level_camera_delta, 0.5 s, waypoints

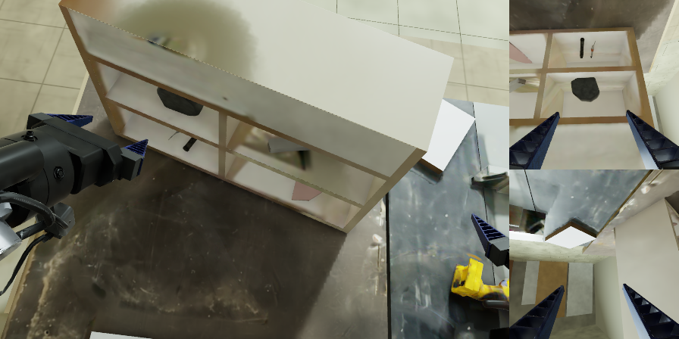R 438 626 220, -19 63 75, -97 0 -24, 78. L -159 562 309, 27 72 64, -92 0 40, 90. Camera 829, 7 91 42, 100 -8 0

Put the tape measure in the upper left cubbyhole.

done
